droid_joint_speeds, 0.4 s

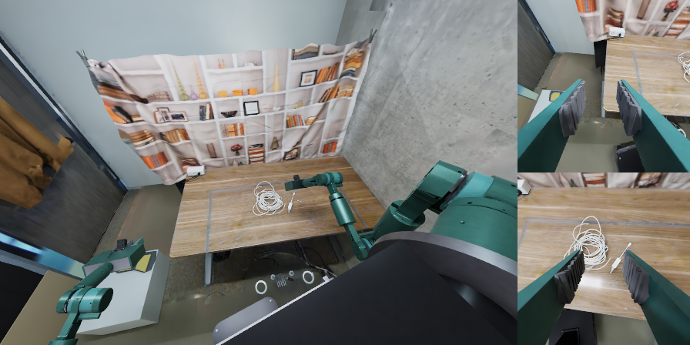R joints -94 82 121 -102 15 67 -4, 554 -467 301, 60 -5 -80, -16 -99 -6, 43. L joints 81 93 -84 -85 10 44 -14, 541 335 312, 76 -18 -63, -20 -98 4, 34. Torso joints 334. Base. Head -24 45. Camera 53 -31 1047, 65 -29 -71, -40 -92 0

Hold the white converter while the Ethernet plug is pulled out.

[0.45, -0.01, 0.14, 0.10, -0.29, 0.71, 0.24, 0.47, -0.05, 0.16, 0.34, -0.06, -0.03, 0.00, 0.14, 0.57, 0.000, 0.000, 0.000, 0.000, 0.00, 0.00]
